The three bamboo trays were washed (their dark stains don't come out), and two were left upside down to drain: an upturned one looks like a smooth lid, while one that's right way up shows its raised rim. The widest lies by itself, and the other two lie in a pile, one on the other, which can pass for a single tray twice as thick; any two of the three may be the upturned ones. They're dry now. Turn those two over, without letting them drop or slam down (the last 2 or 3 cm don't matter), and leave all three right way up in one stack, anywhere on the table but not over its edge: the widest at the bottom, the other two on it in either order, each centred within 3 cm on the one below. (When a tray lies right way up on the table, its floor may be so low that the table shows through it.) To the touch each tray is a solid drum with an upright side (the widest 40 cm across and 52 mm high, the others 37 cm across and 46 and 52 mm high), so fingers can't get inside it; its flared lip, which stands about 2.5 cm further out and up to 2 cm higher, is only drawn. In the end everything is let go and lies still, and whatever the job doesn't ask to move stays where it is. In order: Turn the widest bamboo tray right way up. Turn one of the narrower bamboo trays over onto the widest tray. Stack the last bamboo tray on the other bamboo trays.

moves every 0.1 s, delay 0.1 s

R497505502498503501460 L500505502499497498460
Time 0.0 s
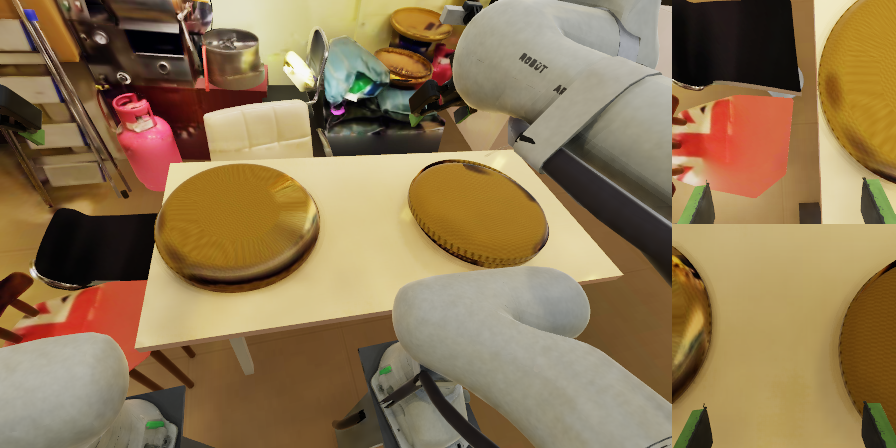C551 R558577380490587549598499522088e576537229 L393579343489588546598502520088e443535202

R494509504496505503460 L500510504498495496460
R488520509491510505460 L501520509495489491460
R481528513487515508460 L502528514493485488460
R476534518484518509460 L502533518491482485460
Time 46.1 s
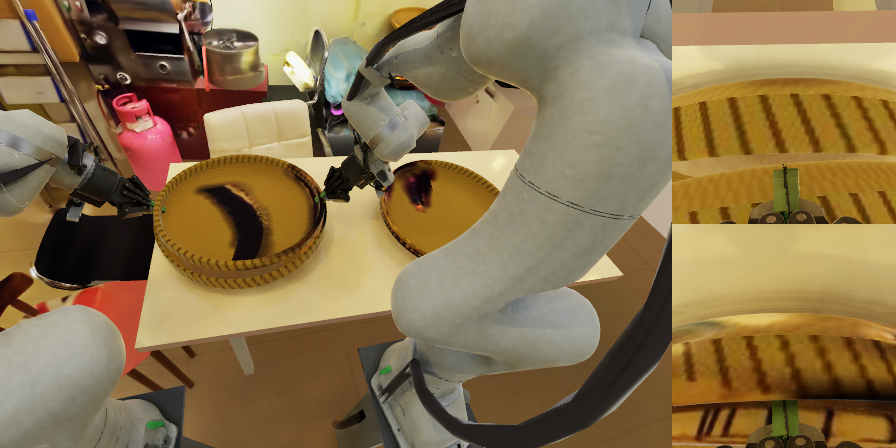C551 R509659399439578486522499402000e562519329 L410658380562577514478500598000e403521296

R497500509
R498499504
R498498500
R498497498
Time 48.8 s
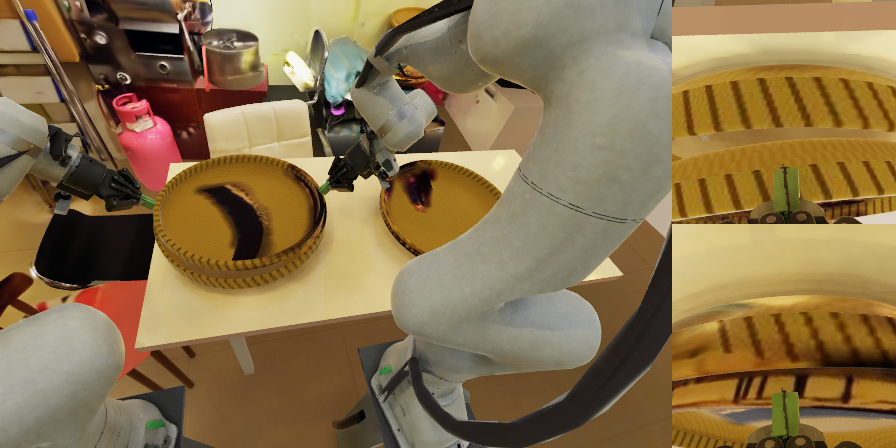C551 R513648403437577487520500402000e563517325 L406647380563576513479500598000e405519292

R545472500 L540472502
R548485499 L550485503
R548492499499499500500 L555492504
R547495500 L553494507501498501500
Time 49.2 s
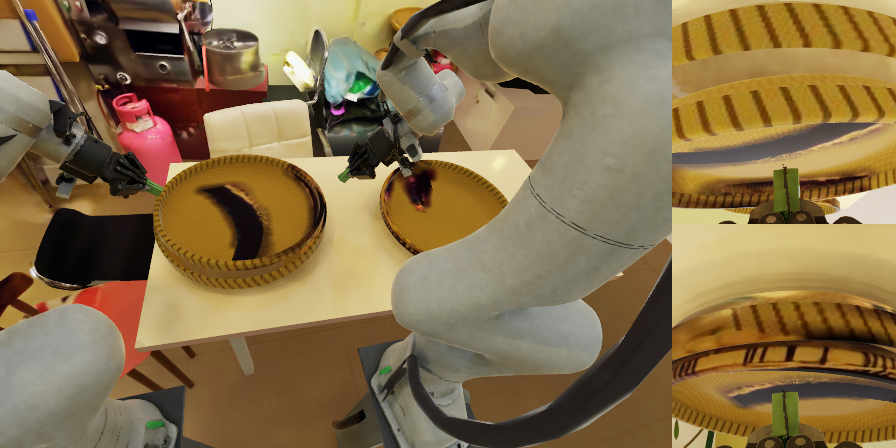C551 R525641404438578488519500402000e565514319 L415641381563577511482501598000e410516288

R547495501500498500500 L552495508502497502500
R547494502 L551495508502497503500
R547493504501498500500 L550495508502497503500
R547492506 L550495508501497504500
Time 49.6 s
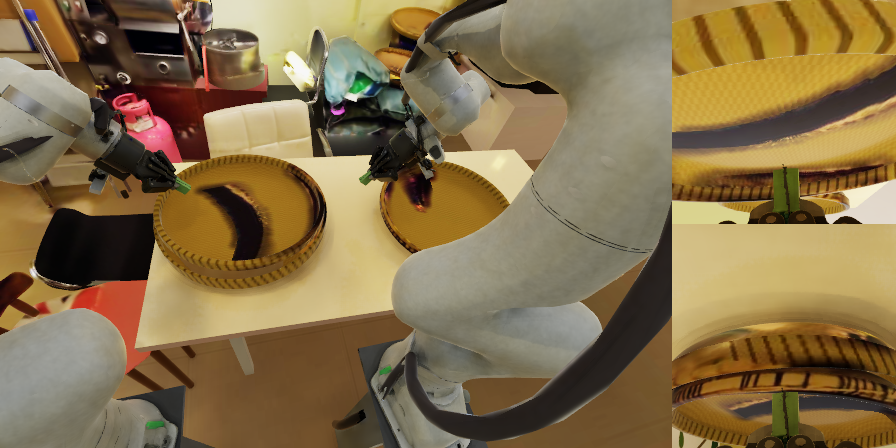C551 R539641403440579488517498401000e567514318 L430640384562578509483501599000e415515288

R548492507501498500500 L549495508501497504500
R548493507 L549495508501497503500
R548494508501498500500 L549495508502497503500
R548495508501498499500 L549496508502497503500
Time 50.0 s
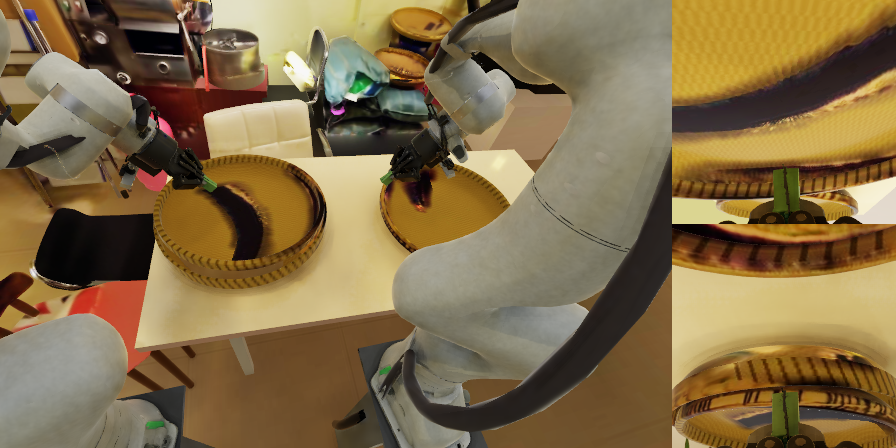C551 R554640403442581489515498401000e570514317 L445639386560580508485501599000e419514288

R548497508501498499500 L549497508502497504500
R548498508501498499500 L549497508501497504500
R549499509501498499500 L549497509501498504500
R550501509501498499500 L549497510501498503500
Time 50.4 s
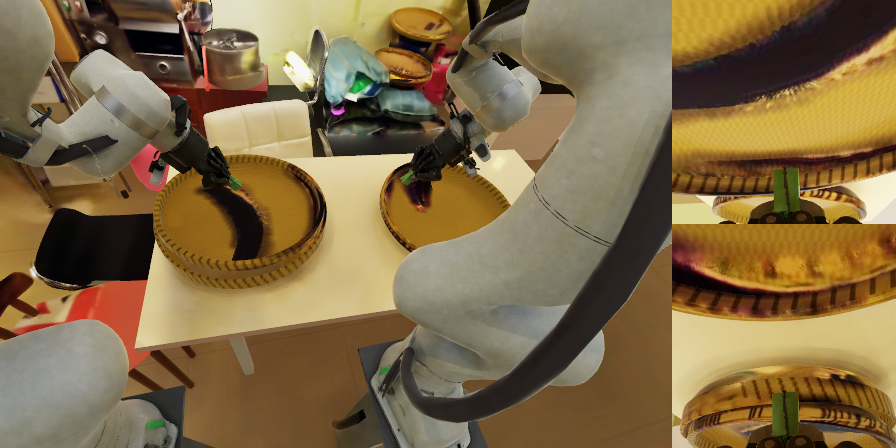C551 R568638404445583492513499401000e572514316 L460639388556582508486500599000e423514289

R550502510500498500500 L548498512501499504500
R551504510500498500500 L548500514501499504500
R551506511500498500500 L548502515500500504500
R552508511499498499500 L549504516500500504500
